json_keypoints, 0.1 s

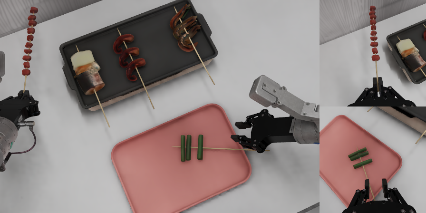R 284 -118 89, 39 56 -73, 72 -68 -14, 25. L 508 277 148, 67 -25 -70, -35 -94 0, 3. Camera 153 123 913, 29 -12 -95, -38 -93 0
{"right": {"points": [237.4, -185.4, 176.5, 267.5, -102.8, 91.8, 299.8, -133.1, 85.6]}, "left": {"points": [428.7, 307.2, 232.2, 504.5, 266.4, 147.9, 512.5, 287.6, 147.8]}}

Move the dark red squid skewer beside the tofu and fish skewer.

{"right": {"points": [254.6, -157.7, 184.7, 296.7, -79.3, 101.1, 325.0, -113.5, 95.3]}, "left": {"points": [428.9, 307.4, 232.3, 505.1, 267.8, 147.9, 512.2, 286.5, 147.9]}}
